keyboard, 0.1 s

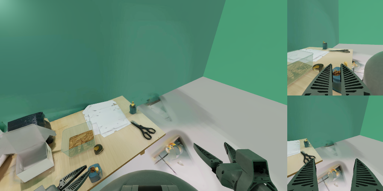R 281 445 294, 0 38 93, 100 -2 1, 119. L -283 616 274, 55 17 82, 83 1 -56, 25. Base. Camera 707, 0 55 84, 100 0 0

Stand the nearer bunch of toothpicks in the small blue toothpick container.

L> a3 r4 s10 z29
